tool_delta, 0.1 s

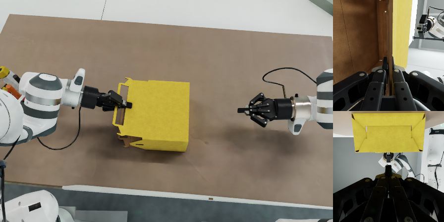R 280 823 395, -98 19 5, -5 0 -100, 0. L -125 832 415, 93 37 -4, 37 -93 -3, 5. Camera 965, 1 90 43, 100 -2 0

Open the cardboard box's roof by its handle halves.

R500500500 L498519490506499498495
